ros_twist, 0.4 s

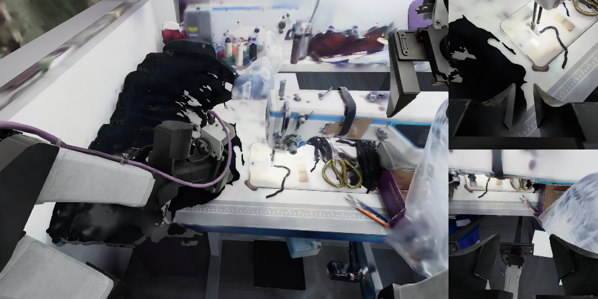R 273 -273 304, 44 1 -90, 1 -100 -1, 87. L 321 54 67, 65 -60 -46, -67 -74 1, 31. Camera -80 6 550, 70 8 -71, 8 -100 -4

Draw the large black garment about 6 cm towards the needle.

right_twist: {linear: {x: 0.000, y: 0.000, z: 0.000}, angular: {x: 0.00, y: 0.00, z: 0.00}}
right_gripper: {position: 0.087}
left_twist: {linear: {x: 0.002, y: 0.000, z: -0.086}, angular: {x: 0.00, y: -0.01, z: -0.01}}
left_gripper: {position: 0.030}
